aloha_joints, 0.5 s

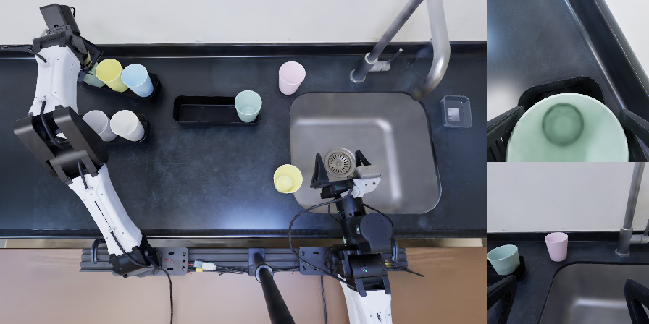R joints 5 0 0 -3 -1 4, 248 -224 168, 99 11 -9, 10 -99 -7, 94. L joints 18 142 129 -45 -18 -40, 558 482 75, 35 45 -82, 87 -48 11, 78. Camera 91 -3 763, 24 0 -97, 0 -100 -1
[0.311, 2.481, 2.245, -0.791, -0.321, -0.695, 0.82, 0.094, 0.007, 0.001, -0.056, -0.023, 0.074, 1.00]

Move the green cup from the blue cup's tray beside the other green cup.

[0.311, 2.481, 2.245, -0.789, -0.321, -0.695, 0.73, 0.094, 0.007, 0.001, -0.056, -0.023, 0.074, 1.00]
